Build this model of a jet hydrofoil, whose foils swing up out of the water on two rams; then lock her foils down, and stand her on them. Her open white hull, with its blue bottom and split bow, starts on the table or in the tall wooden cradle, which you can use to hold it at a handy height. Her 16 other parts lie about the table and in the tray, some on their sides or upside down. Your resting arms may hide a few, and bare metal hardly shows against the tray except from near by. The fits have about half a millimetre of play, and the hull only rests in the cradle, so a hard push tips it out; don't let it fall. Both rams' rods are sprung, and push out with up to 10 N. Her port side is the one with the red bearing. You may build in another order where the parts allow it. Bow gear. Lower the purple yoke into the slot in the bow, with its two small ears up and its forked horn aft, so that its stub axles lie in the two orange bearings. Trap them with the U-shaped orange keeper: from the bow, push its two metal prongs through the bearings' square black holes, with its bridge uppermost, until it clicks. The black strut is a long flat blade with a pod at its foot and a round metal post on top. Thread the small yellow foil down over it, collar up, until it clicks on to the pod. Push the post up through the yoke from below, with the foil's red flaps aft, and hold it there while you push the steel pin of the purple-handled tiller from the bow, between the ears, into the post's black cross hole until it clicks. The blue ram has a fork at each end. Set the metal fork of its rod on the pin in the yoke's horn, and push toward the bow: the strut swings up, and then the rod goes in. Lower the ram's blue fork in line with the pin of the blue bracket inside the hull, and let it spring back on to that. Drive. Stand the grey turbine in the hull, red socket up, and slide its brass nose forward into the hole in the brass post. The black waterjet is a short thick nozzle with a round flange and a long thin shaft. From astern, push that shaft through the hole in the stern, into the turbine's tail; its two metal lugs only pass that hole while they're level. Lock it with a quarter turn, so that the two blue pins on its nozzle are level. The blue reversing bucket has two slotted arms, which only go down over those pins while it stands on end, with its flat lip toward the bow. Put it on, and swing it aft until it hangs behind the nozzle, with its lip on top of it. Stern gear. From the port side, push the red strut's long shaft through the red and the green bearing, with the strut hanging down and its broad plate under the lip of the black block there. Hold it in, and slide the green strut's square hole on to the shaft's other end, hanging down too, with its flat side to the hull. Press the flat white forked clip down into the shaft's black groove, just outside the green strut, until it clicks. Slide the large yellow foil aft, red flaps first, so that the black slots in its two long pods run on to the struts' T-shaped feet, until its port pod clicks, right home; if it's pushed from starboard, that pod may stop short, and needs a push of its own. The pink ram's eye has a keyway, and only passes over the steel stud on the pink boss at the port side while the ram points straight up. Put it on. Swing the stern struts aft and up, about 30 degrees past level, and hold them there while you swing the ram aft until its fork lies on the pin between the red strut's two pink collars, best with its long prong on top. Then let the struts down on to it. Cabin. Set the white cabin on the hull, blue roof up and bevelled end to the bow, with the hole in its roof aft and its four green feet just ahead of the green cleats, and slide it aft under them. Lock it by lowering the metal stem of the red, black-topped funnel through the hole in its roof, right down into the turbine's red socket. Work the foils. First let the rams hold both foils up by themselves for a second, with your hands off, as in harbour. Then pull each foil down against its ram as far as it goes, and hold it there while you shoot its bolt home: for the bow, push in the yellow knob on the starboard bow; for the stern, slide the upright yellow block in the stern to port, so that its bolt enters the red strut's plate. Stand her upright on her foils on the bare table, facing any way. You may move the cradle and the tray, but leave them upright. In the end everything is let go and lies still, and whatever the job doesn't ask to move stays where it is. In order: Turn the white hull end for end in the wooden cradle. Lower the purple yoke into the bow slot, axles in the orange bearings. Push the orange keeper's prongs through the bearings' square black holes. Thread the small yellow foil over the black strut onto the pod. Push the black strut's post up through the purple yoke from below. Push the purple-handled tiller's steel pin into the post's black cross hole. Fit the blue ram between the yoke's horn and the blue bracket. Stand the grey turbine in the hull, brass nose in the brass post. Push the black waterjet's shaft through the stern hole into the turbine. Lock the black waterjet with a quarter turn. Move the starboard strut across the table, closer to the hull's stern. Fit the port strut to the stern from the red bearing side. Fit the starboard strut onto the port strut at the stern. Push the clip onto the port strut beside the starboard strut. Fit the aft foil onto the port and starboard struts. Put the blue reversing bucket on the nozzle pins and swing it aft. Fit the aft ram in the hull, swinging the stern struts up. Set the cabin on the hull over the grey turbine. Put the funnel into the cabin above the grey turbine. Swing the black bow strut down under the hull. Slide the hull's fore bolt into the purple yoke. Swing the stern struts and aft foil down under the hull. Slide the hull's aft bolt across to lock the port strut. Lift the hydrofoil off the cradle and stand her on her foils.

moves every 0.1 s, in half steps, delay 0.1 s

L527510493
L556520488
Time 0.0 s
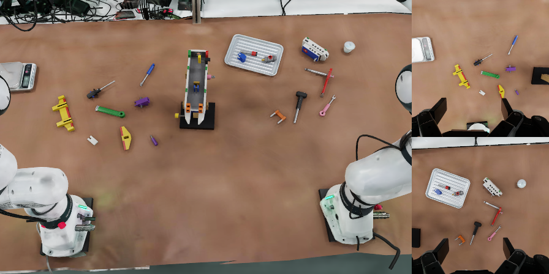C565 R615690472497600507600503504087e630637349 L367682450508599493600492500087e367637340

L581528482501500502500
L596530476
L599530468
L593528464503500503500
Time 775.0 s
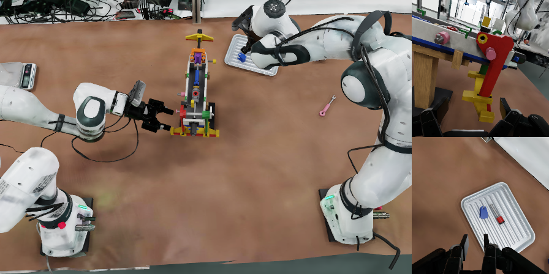C565 R546763481490593535570482569029e606651368 L470765392593532483494467406083e309706367

R503570549480506510500
R498570544479506511500
R495568541479506511500
R495564541480504510500
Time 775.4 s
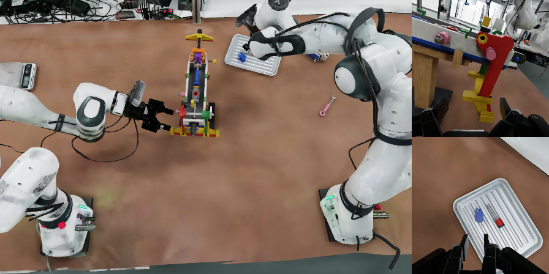C565 R549772489487595528573490567029e606658377 L470765392593532483494467406083e309706367

R492550527484502509500
R485546517488500507500
R483542505491500504500
R480540498491500504500
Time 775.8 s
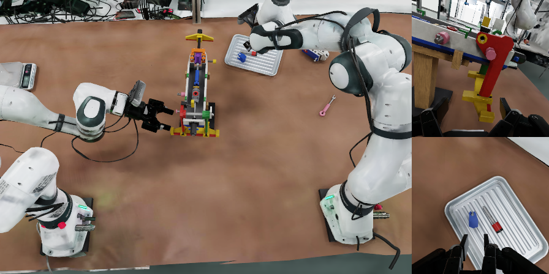C565 R550778495485596524575496566029e607665383 L470765392593532483494467406083e309706367

R481538495493500503500
R483536494493500503500
R485536495493500503500
R485534495493500503500
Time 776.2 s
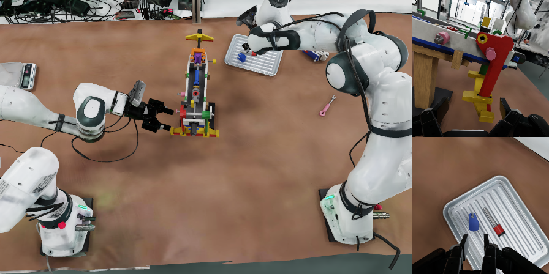C565 R549781496485596523575496566029e606668385 L470765392593532483494467406083e309706367

R485534495493500503500
R487530495493500503500
R486524493493500503500
R488518492493500503500
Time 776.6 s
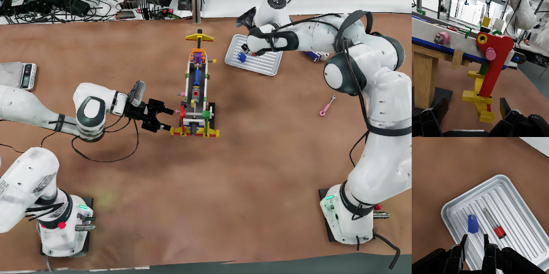C565 R548784497485596522575497566029e606670387 L470765392593531483494467406083e309706367

R489516489493500503500
R488514487493500503500
R490514487493500503500
R490516487493500503500
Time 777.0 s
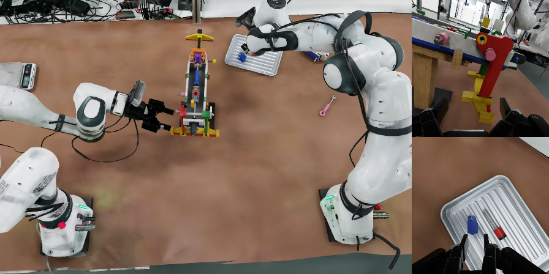C565 R548784497485596522575497566029e605670387 L470764392594531483494467406083e309706367

R490516487493500503500
R490516487493500503500
R490516487493500503500
R490516487493500503500
R492514490
R495510493
R497504499
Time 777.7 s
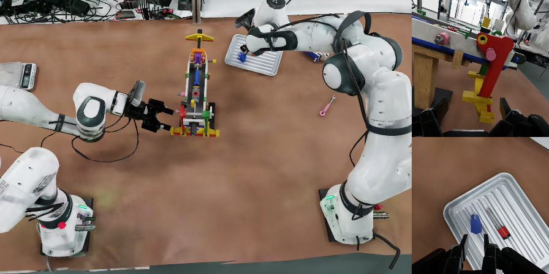C565 R547786496484597520575499566029e605671387 L470764392594531483494467406083e309706366

hold
hold
hold
hold
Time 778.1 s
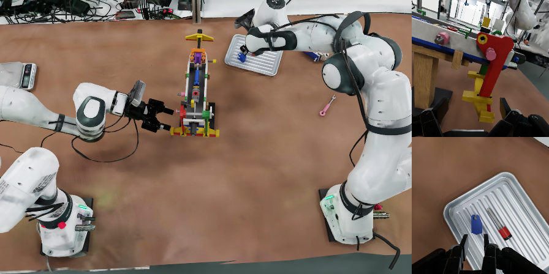C565 R547786496483597519575500566029e605672388 L470764392594531483494467406083e309706366

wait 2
R496520502500500500511
R492542507500500500511
R492540507500500500511
R490548513
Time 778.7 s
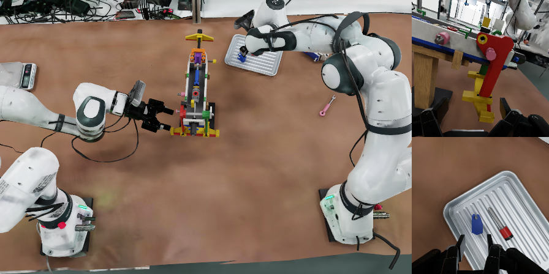C565 R547788495483597518575500566040e605673388 L470764392594531483494467406083e309706366

R490548517
R489544520
R489538520
R489532520507500501500
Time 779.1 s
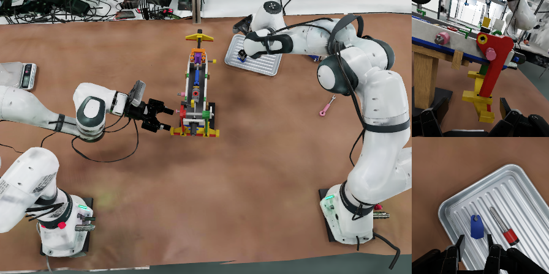C565 R546795496484597517575501566040e604677391 L470764392594531483494467406083e309706366

R488526518506500500500
R490520517506500500500
R491518515506500500500
R491518515506500500500
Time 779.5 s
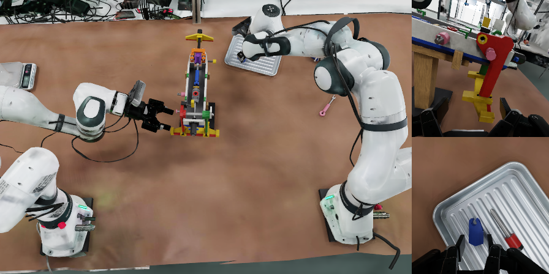C565 R545799497483597517575502566040e603681392 L470764392594531483494467406083e309706366

R490520513506500500500
R492514512506500500500
R492510512506498500500
R494504511506498500500
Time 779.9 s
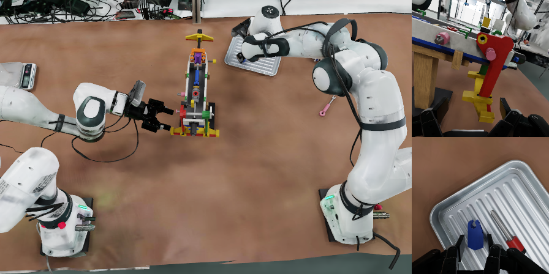C565 R545802497483597517575502566040e603683393 L470764392594531483494467406083e309706366

R494502511506498500500
R495500509506500500500
R497502508506500500500
R497502508506500500500
R497502508
R497502508
R497502508
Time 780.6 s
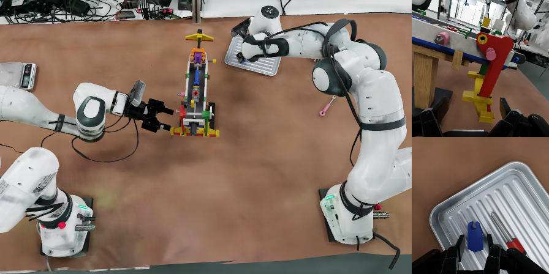C565 R544802498483597517575502566040e603683393 L470764392594531483494467406083e309706366

R498504505
hold
hold
hold
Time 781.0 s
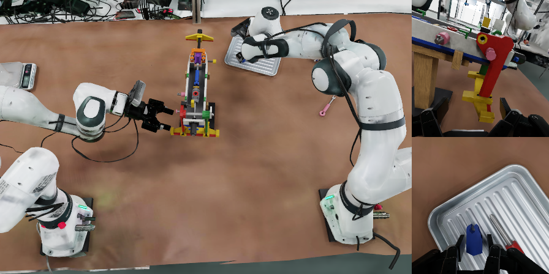C565 R544802499482597519575501566040e603684394 L470764392594531483494467406083e309706366

hold
R501498497
R501498497
R504498498
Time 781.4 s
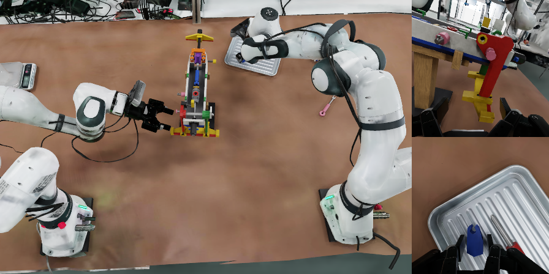C565 R544802499482597519574500567040e603684394 L470764392594531483494467406083e309706366

R504498498
R504498498
R504498498
R504498498
R504498498
R504498498
R504498498
R504498498499500498460
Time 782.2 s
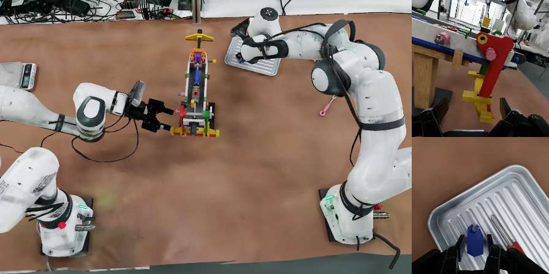C565 R544802499483597520575500566040e603684393 L470764392594531483494467406083e309706366

R504498498499500498460
R504498498499500498460
R503498497499500498476
R503498497499500498476
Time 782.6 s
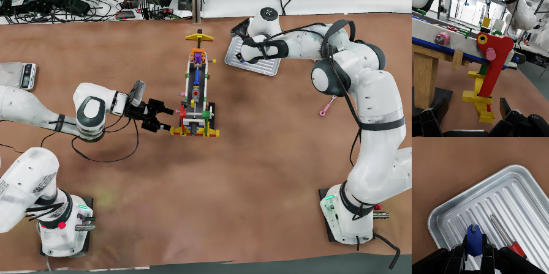C565 R544802499483597520575500566024e602684393 L470764392594531483494467406083e309706366

R503498497499500498476
R503498497
R503498497
R503498497
R503498497
R503498497
R503498497
R503498497
R503498497
R503498497
R503498497
hold
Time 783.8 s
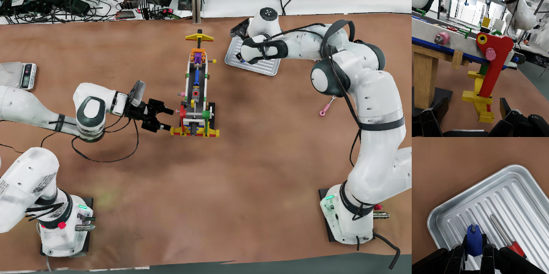C565 R544802499483597520575499566024e602684393 L470764392594531483494467406083e309706366

hold
hold
hold
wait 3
R498494501 L500476517494496502460
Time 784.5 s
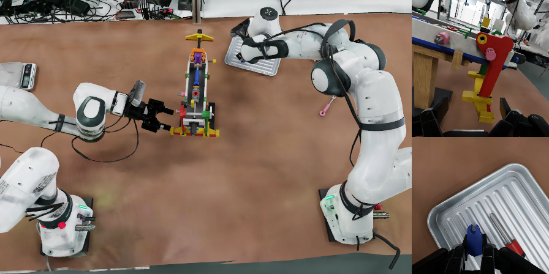C565 R544802499484597519575499566024e602683393 L470764392594531483494467406083e309706366

R498490501 L502452536490490506460
R498486501 L500430554482486509460
R498488501 L499442550483488511474
R497482499 L497446555481488516489
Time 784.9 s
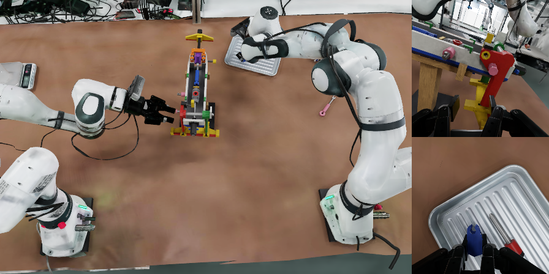C565 R544801499484597519575499566024e602683393 L471757396594529486497464407047e308705366

R497476499 L495450556480490519500
R499470498 L495442562476488521500
R499474498 L494456550482492520500
R496436495 L495440562477488522500
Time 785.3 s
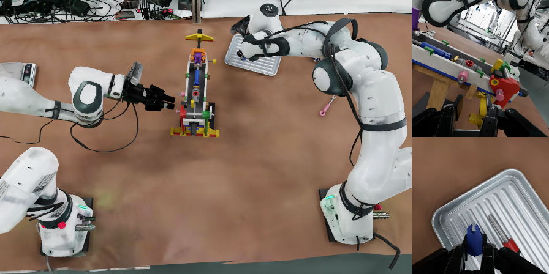C565 R544798499484597520575499566024e603681392 L471748403594531488503456410041e309698365

R495398493502498504490 L498424574471484525500
R481366480507494508490 L499402593467480526500
R469348465513492512490 L500390601466480529500
R462346449517488515490 L502386605465478531500
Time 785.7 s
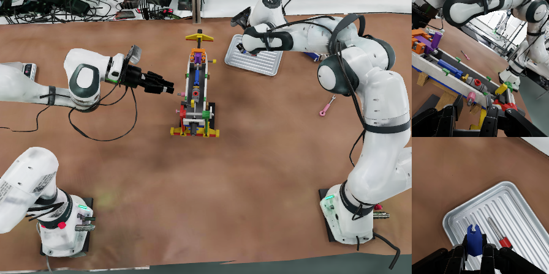C565 R542784499482596522574498567024e604674388 L470735413593535490512445417041e312687364

R460352443519486516490 L504386604465478531500
R460358443522484517490 L506384605465478531500e590366476
R461362447525482518490 L511382606466476529500
R461362451525482518490 L518376607466476527500
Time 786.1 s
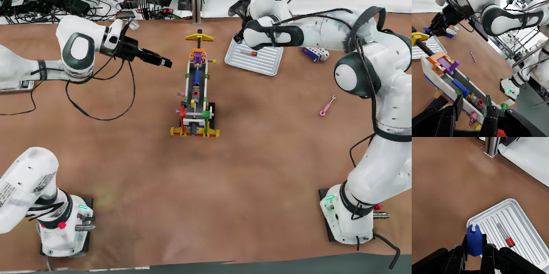C565 R534761492474592529571498570024e608659378 L469719427590543492526434430041e319672361

R461362453525480518490 L521370606465476525500
R460358454525482518490 L533372603466476523500
R458356456525482520490 L542374602468476522500
R463370461523484519490 L554418575477482518500
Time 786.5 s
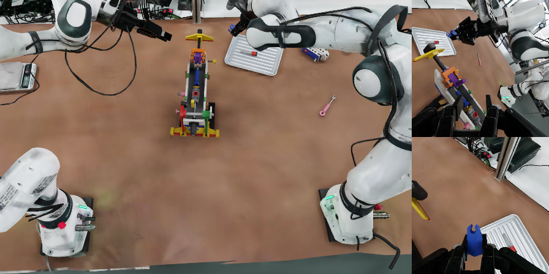C565 R527740484465586537566495575024e612649367 L469703441586551493539426446041e330661360

R467386468521484515490 L565456547487488512500
R472400475519486514490 L571486521492494507500
R482428488515490511490 L557494507494496502500
R474436485516490513490 L537488506496496500500
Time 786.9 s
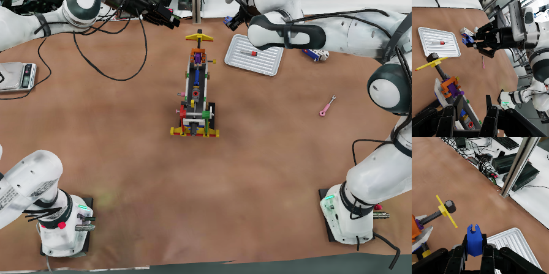C565 R522723477457580542561492579024e615643358 L476699448583556493547426452041e341657363

R466436479519490514490 L522476511497494499500
R456430471519488516490 L514468514497492499500
R465442478516490513490 L513466512497492499500
R461450468518490512490 L515468511497494499500
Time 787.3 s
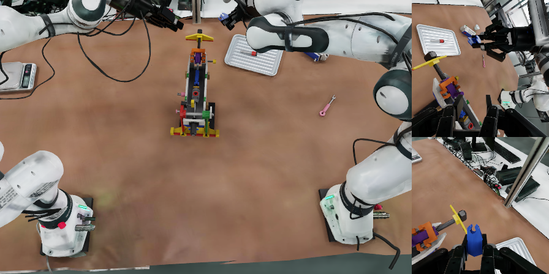C565 R516715472451575544558490581024e616640354 L477701448582557493547426452041e343657364

R455458464518490512490 L516470508497494499500
R445464455521490513490 L516470508497494499500
R455472464515492511490 L517470506497494499500
R452476461515492511490 L517468506497494499500
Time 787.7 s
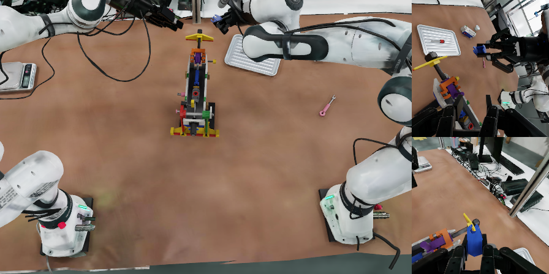C565 R509711465446570547555487583024e616639350 L477701448582557493547426453041e343657365

R449478460516492513490 L517468506497494499500
R445478460518492512490 L517468506497494499500
R448482463516492513490 L517468506497494499500
R456482471515494509490 L517468506497494499500
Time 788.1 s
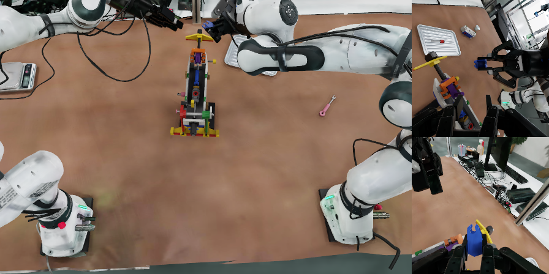C565 R501710457441565548552485584024e615638348 L477700448582556493547425453041e343657364

R466480479513496510490 L516474507
R472480490510498509490 L510482504
R479480496509500507490 L506492504
R480480499509500507490
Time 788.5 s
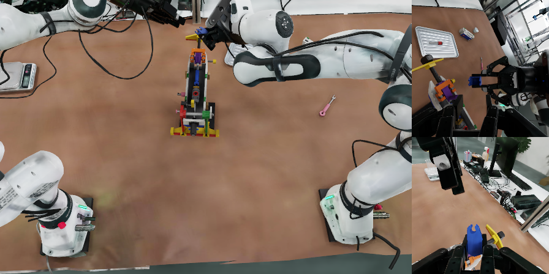C565 R496710451438561549550482585024e614638347 L479697449583556494547425454041e345656364

R481480501507500508490 L500504504
R483480500507500508490 L497504503
R483482500507500508490 L499504503
R482482503507500508490
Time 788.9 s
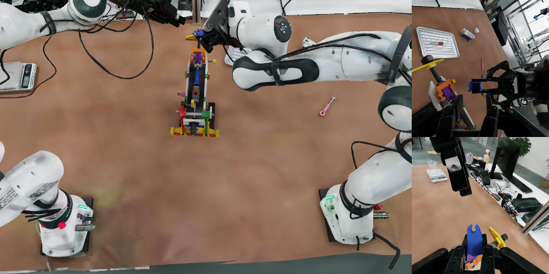C565 R494710449437560550549481585024e613638346 L479697449583556495548425454041e346655363

R485482506505502507490
R489482511505502507490
R493482514504502505490
R493482516504502505490
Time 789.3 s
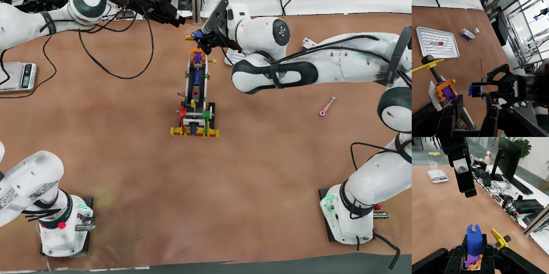C565 R492710447436559550549481585024e613639346 L479697449583556495548425455041e346655363

R493482516504502505490
R493482516502502506490
R493480514502502506490
R493480514502502506490
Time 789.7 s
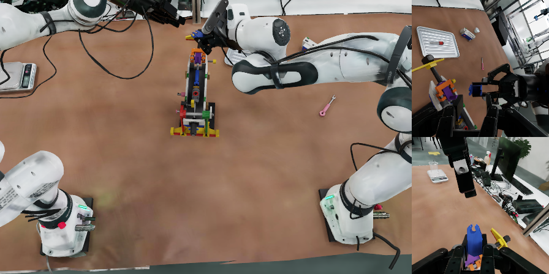C565 R493710447436559550549480585024e613639346 L479697449583556494548425455041e346655364

R493480514502502506490
R493480514502502506490
R493480514502502506490
R493480514502502506490
R493482514502502506490
R495486513
R496492510
R497496510
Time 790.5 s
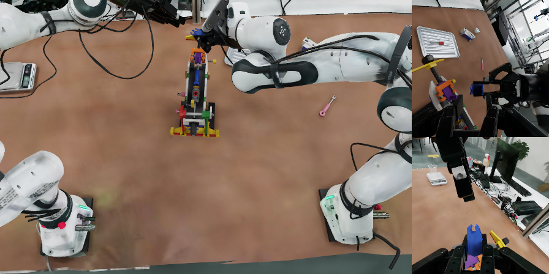C565 R492708448436557551550481585024e613639346 L479697449583556494548425455041e346655364

R497496508
R497498508
R497498508
R497498508
R497498508
R497498508
R497498508
R497498508
R499500507
R498502505
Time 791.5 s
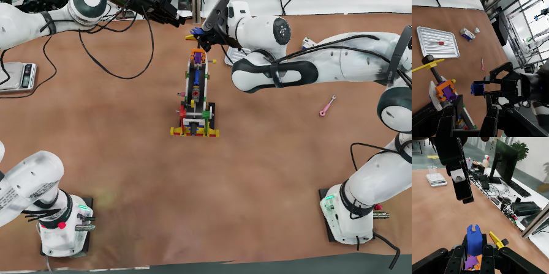C565 R492707449435557551550481584024e613639346 L479697449583556495548425455041e346655364

R497504503
R496504502
R494504502
R494504502 L517508500501500497500
R494504502 L532514500
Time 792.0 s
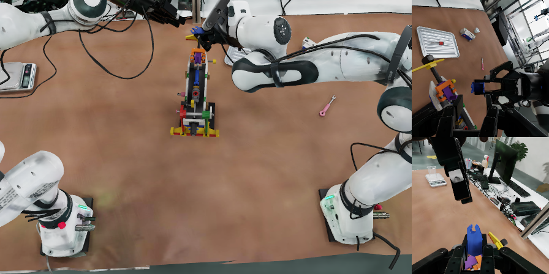C565 R492707449436556551550481584024e613639346 L480697449583556495548425455041e346655364

R496506502 L532514498
R496506502 L537518496
R496506502 L533516497501502497500
R494506500 L530516499
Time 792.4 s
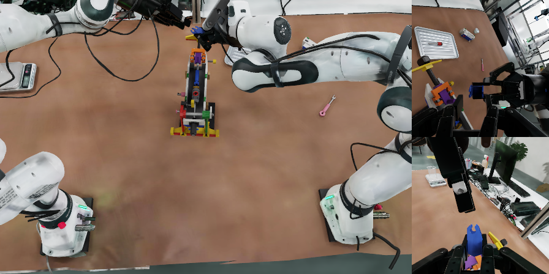C565 R492707449436556552550481584024e613639346 L484699449583556495548425455041e348656365

R494506500 L520510501
R494506500 L517510500
R494506500 L515508500
R494506500 L517510500
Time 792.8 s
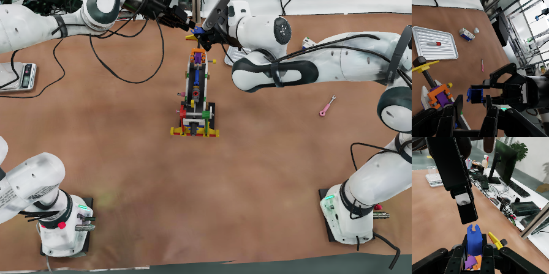C565 R492707449436556552550481584024e613639346 L488701449583556496548425454041e351656366

R494506500 L514508498
R494506500 L516510498
R496504502 L517510500
R496502502 L514510498
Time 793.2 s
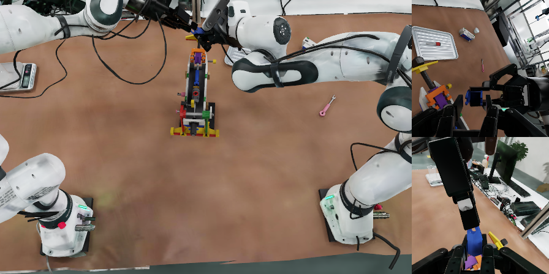C565 R492708449436557551550481584024e613639346 L489702448583556496548425454041e352656367

R496500502 L513506499
L508504499
L506502500
L504502500
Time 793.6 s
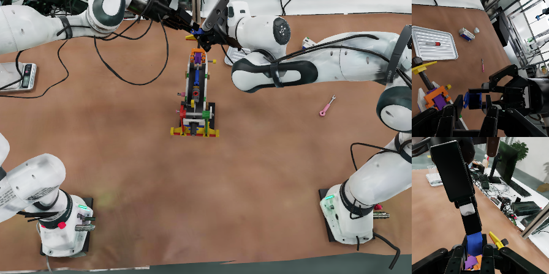C565 R492708449435557551550481584024e612639347 L491703448582556496549426454041e353656367

L504502498
L504502498
L504502498
L504502498
L504502498
L504502498
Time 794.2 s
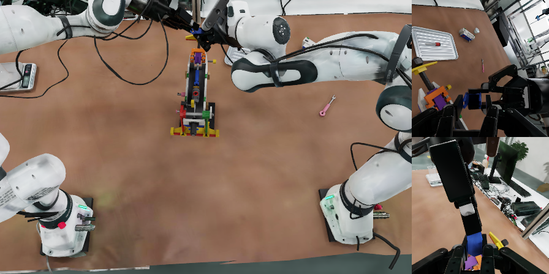C565 R492708449435557551550481584024e612639347 L491703449583556496549426454041e353657368

L504502498
L504502498
L504502498
hold
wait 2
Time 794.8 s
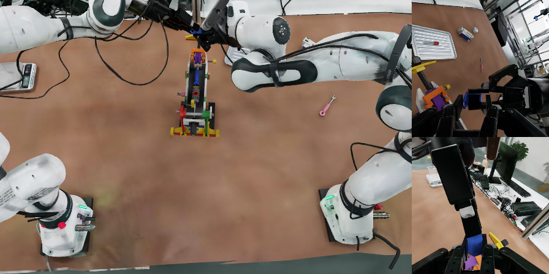C565 R492708449435557551550481584024e612639347 L491704448583555495547424455041e352658369

hold
hold
hold
hold
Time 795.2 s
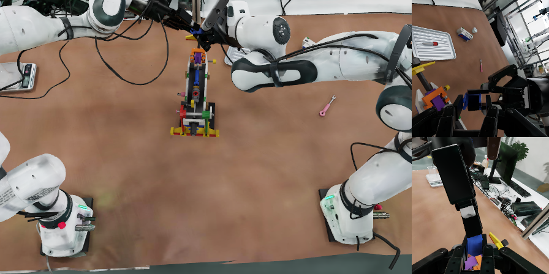C565 R492708449435557551550481584024e612639347 L491703449584555495546424454041e352658369

hold
hold
hold
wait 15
L499502498500500500460
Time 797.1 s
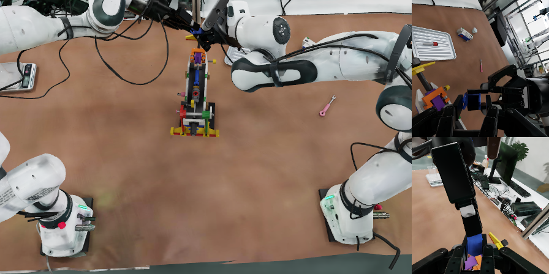C565 R492708449435557551550481584024e612639347 L491703449583555495547424454041e352658369

L499502498500500500460
L499500498500500500460
L505498496500500500471
L505498496500500500471
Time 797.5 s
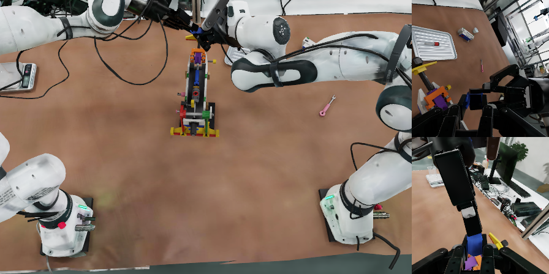C565 R492707449435556551550481584024e612639347 L490704449583555495547425454029e352658369

L505498496500500500471
L505498496
L505498496
L505498496
L505498496
L505496496
L505496496
L505496496
L505496496
L505496496
L505496496
L505496496
L505496496
R500500500500500500514 L505496496
R500500500500500500512 L505496496
R500500500500500500512 L505496496
